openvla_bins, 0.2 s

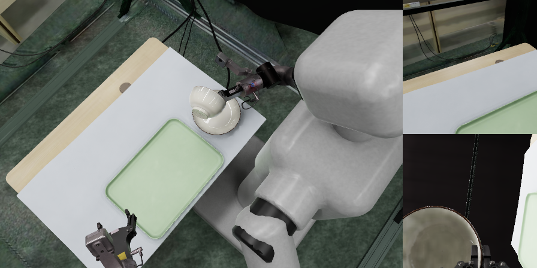R 15 -93 1006, -86 42 -28, -16 29 94, 6. L -227 229 811, -37 -55 75, 90 -42 14, 71. Camera 1100, 0 -30 -95

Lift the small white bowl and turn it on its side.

128 129 128 127 127 128 0 128 128 128 128 128 128 255
